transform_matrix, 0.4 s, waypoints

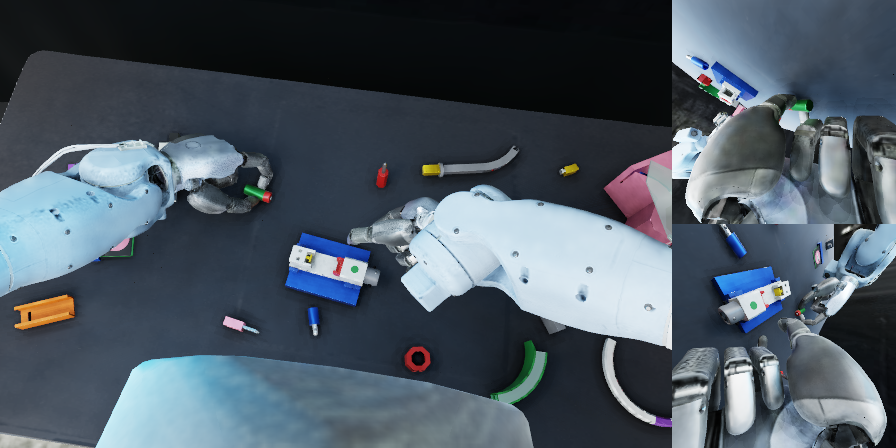R 430 -40 62, -14 75 -64, -34 57 75, 32, tips -54 -73 198, -51 -112 199, -27 -76 98, -7 -80 92, 11 -87 83. L 513 120 10, -12 -49 -86, 97 -24 0, 13, tips -43 86 193, -44 108 194, -22 76 100, -3 78 94, 16 85 83. Camera 201 -15 773, 33 2 -94, 5 -100 0
right matrix: -0.931 -0.339 -0.138 0.430 -0.321 0.574 0.754 -0.040 -0.177 0.746 -0.643 0.062; gripper: 0.032; thumb: -0.054 -0.073 0.198; index: -0.051 -0.112 0.199; middle: -0.027 -0.076 0.098; ring: -0.007 -0.080 0.092; little: 0.011 -0.087 0.083
left matrix: 0.207 0.971 -0.121 0.513 0.836 -0.240 -0.493 0.120 -0.508 0.001 -0.861 0.010; gripper: 0.013; thumb: -0.043 0.086 0.193; index: -0.044 0.108 0.194; middle: -0.022 0.076 0.100; ring: -0.003 0.078 0.094; little: 0.016 0.085 0.083

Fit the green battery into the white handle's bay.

right matrix: -0.931 -0.337 -0.138 0.430 -0.319 0.573 0.755 -0.041 -0.175 0.747 -0.641 0.062
left matrix: 0.205 0.972 -0.118 0.513 0.839 -0.237 -0.490 0.120 -0.504 0.002 -0.864 0.020; gripper: 0.000
